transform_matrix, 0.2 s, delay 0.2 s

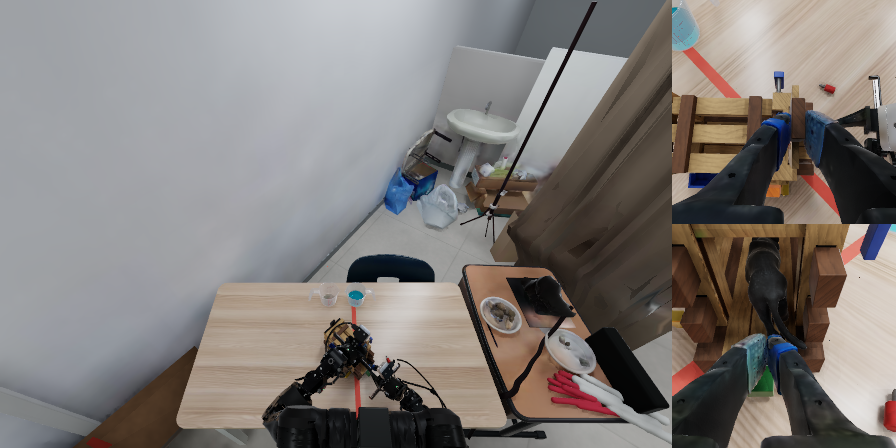R 277 -50 47, 67 66 -34, 71 -71 0, 0. L 297 -15 209, 54 -51 -67, -69 -72 0, 8. Camera -109 75 1221, 70 2 -71, 3 -100 1
right matrix: 0.240 0.707 0.665 0.277 0.247 -0.707 0.663 -0.050 0.939 0.005 -0.344 0.047; gripper: 0.000
left matrix: 0.484 -0.691 0.536 0.297 -0.464 -0.723 -0.512 -0.015 0.742 -0.001 -0.671 0.209; gripper: 0.008

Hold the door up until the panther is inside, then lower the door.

right matrix: 0.245 0.713 0.657 0.293 0.252 -0.702 0.667 -0.033 0.936 0.002 -0.352 0.046
left matrix: 0.484 -0.692 0.536 0.297 -0.465 -0.722 -0.513 -0.015 0.741 -0.001 -0.671 0.209; gripper: 0.000
